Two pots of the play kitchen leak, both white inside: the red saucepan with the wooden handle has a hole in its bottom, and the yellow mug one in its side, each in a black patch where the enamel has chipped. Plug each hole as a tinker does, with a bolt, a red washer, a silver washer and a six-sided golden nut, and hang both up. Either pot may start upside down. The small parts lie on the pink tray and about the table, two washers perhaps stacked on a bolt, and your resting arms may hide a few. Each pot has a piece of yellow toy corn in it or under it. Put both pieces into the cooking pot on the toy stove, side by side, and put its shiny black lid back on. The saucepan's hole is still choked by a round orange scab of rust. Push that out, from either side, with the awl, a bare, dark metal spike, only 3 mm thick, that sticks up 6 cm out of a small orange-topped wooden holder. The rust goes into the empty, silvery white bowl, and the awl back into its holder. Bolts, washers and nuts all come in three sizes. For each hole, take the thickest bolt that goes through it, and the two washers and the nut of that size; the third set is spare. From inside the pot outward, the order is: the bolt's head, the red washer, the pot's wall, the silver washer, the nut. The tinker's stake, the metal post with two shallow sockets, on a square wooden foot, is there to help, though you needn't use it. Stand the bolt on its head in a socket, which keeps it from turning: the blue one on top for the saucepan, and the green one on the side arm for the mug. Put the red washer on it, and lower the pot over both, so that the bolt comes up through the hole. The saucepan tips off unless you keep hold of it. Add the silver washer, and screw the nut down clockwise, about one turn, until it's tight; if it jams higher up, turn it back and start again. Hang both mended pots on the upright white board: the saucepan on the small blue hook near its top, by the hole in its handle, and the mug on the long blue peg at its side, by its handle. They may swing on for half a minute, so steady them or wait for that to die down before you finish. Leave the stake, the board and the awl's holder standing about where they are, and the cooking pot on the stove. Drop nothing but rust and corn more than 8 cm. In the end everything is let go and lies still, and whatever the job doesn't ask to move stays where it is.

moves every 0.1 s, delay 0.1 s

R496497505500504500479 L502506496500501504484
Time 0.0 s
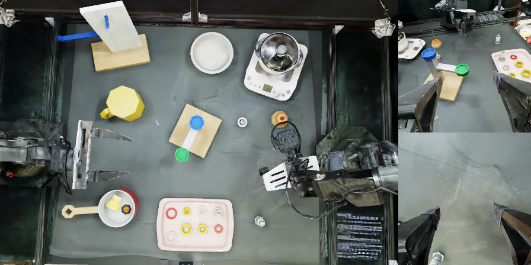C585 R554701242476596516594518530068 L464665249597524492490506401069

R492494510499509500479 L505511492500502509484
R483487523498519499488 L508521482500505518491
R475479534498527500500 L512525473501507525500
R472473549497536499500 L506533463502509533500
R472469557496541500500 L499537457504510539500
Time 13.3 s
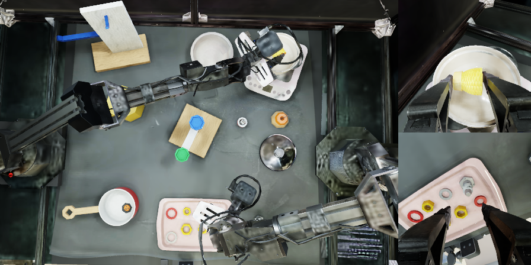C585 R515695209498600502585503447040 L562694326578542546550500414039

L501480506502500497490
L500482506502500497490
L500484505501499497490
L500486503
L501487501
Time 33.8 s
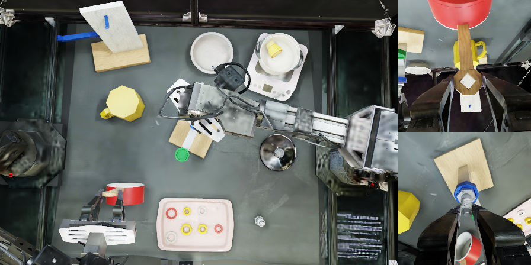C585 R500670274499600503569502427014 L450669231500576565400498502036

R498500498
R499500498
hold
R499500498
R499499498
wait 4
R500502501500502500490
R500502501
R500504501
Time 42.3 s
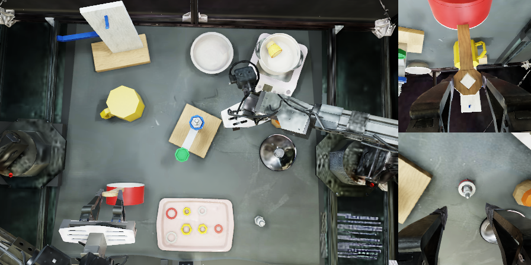C585 R534697275496600502597504522049 L450669231500576565400498502036

R502507501
R502506501
R502506501
R502507500
R501506501
R500503501
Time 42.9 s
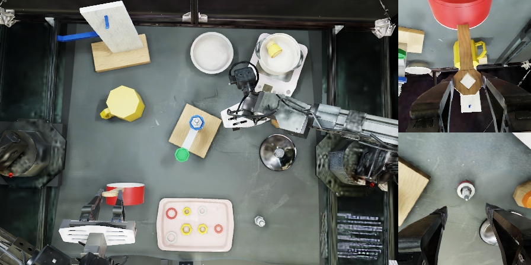C585 R534699275497600501597503522049 L450669231500576565400498502036

hold
hold
hold
R500504500
R500508500
R500518500
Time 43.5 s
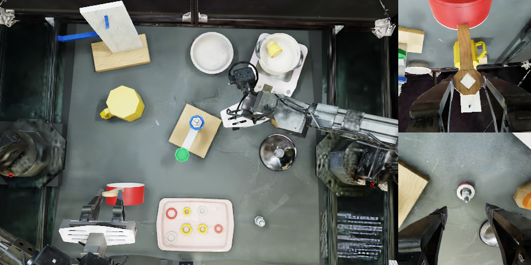C585 R534700275497600501597503522049 L450669231500576565400498502036

R500525501
R501526501
R501524500
R502520499
R501516500
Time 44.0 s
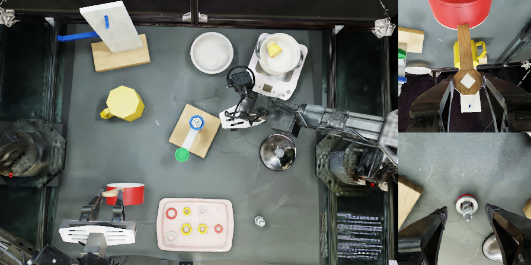C585 R534710275497600501597503522049 L450669231500576565400498502036

R501511500
R500507500
R501504499
R501502500
R501502500
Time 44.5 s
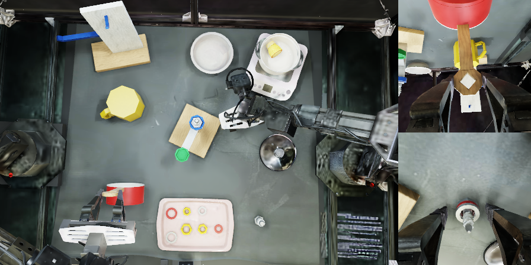C585 R534713275497600501597503522049 L450669231500576565400498502036

R502502500
R502502500
R501502500
R501502500
R501502500
R502502499
R502500499
R502498499
R501494500
R501490499
R501489500
R499488501
R498491501
R497492501
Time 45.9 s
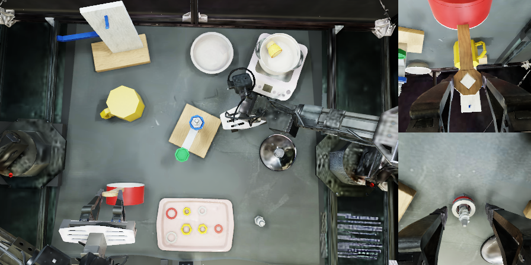C585 R536711275499600500598501522049 L450669231500576565400498502036

R496493501
R496494501
R496494501
R496494501
R497496502
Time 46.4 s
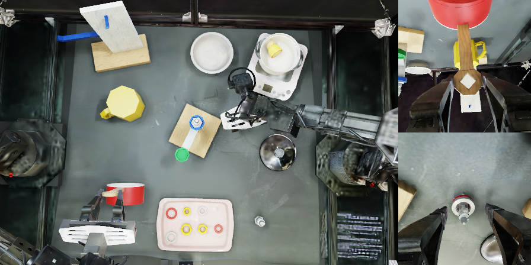C585 R536710275498600501598501522049 L450669231500576565400498502036

R497497501
R498498500
R498499500
hold
hold
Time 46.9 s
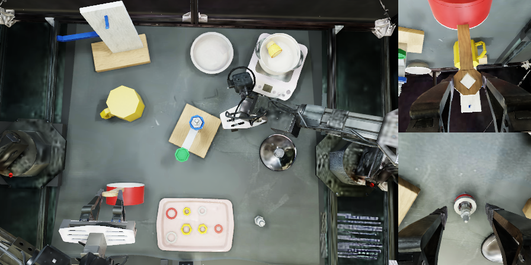C585 R535709275497600501597502522049 L450669231500576565400498502036

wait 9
R501500500
R500499500
hold
hold
hold
hold
R500500499500500500460
R500499499500499500460
R500500500500500500466
R500500500500500500476
R500500500500500500476
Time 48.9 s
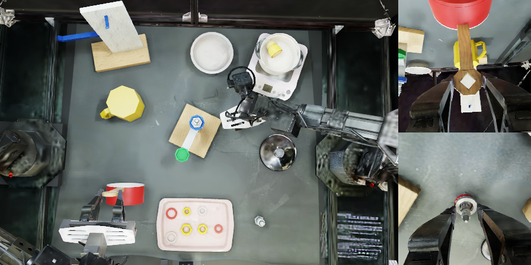C585 R535709275498600501597502522026 L450669231500576565400498502036

R500500500500500500476
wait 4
R500499500
R500497500
R499494500
R498492501
R499490500
R499489500
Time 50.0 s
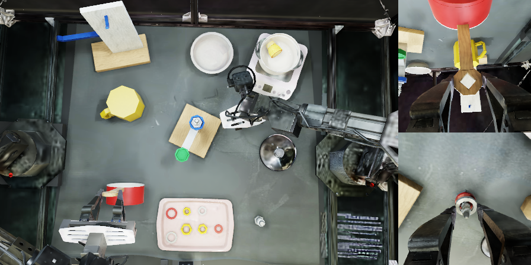C585 R535707275498600501597502522026 L450669231500576565400498502036

R500487500
R500487499
R500485499
R500484500
R501485497
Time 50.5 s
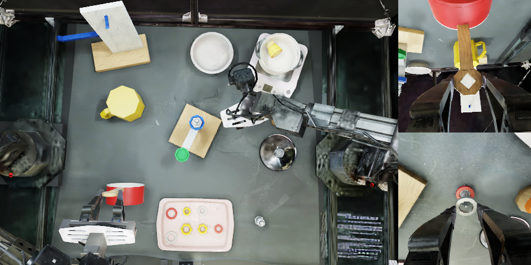C585 R535701276498600501597502522026 L450669231500576565400498502036

R501486494
R502492485
R503497477
R506507468
R510515463
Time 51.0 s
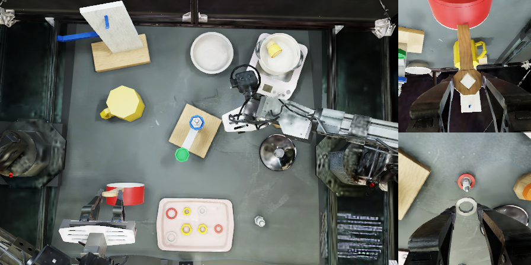C585 R535697270496600502598503522026 L450669231500576565400498502036

R510522469
R509526475
R507529486
R506533493
R506530496
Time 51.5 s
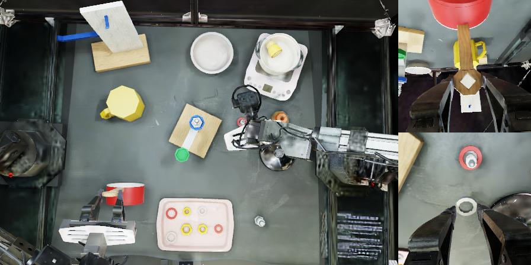C585 R536706261495600501597505522026 L450669231500576565400498502036

R506525497
R507519497
R507515497499500497490
R507511497499500497490
R507509496499499497490
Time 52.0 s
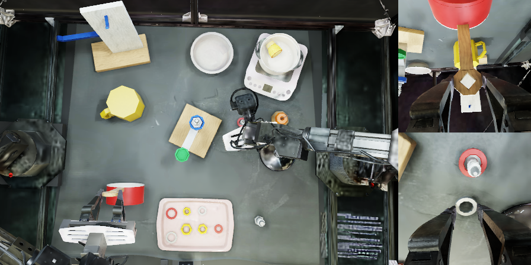C585 R536711261495600501597505522026 L450669231500576565400498502036

R507507497
R507507497
R506505498
R504503498
R501501498
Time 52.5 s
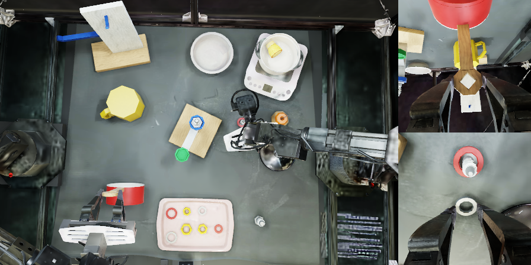C585 R537712261497600501597503522026 L450669231500576565400498502036

hold
hold
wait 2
R500500500500500500523
R501501500500501500523
R500500500500500500518
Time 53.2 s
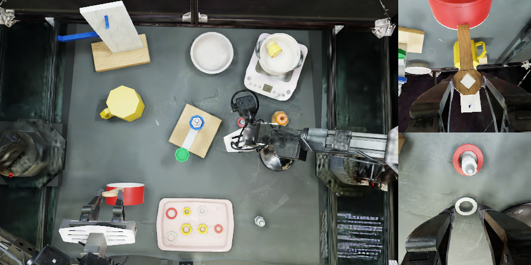C585 R538713260497600501597503523045 L450669231500576565400498502036

hold
hold
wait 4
R499494501
R499488501
R495475508
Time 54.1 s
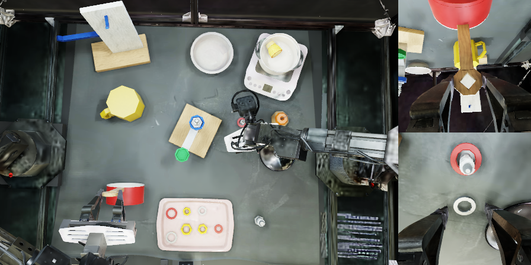C585 R539712260499600500597501523047 L450669231500576565400498502036

R490462515
R489456527
R489454536
R491468537501502502500
R493482533
